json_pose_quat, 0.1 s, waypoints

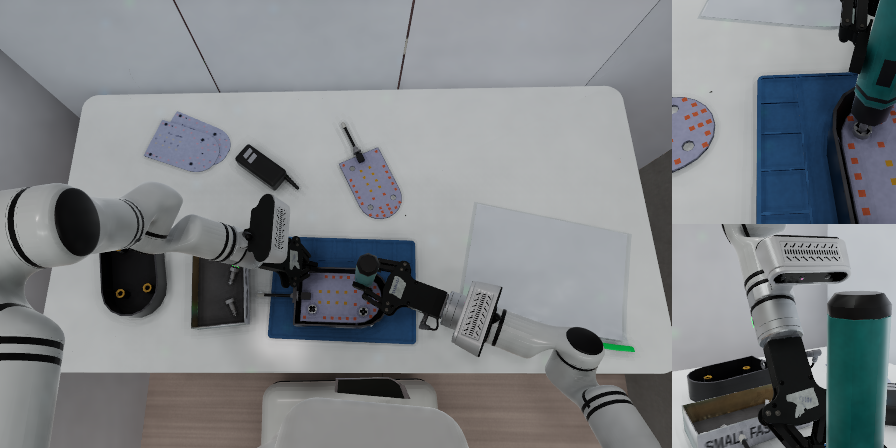R 283 -25 122, 37 90 -23, 92 -38 0, 32. L 311 74 50, 0 -58 -82, -100 1 0, 3. Camera 157 -2 852, 28 4 -96, 2 -100 -3
{"right": {"position": [0.283, -0.025, 0.122], "rotation": [0.345, -0.652, -0.435, -0.515], "gripper": 0.032}, "left": {"position": [0.311, 0.074, 0.050], "rotation": [0.214, 0.671, -0.677, 0.213], "gripper": 0.003}}

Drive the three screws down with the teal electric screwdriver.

{"right": {"position": [0.282, -0.027, 0.114], "rotation": [0.340, -0.656, -0.438, -0.512], "gripper": 0.000}, "left": {"position": [0.310, 0.074, 0.050], "rotation": [0.213, 0.672, -0.676, 0.213], "gripper": 0.000}}
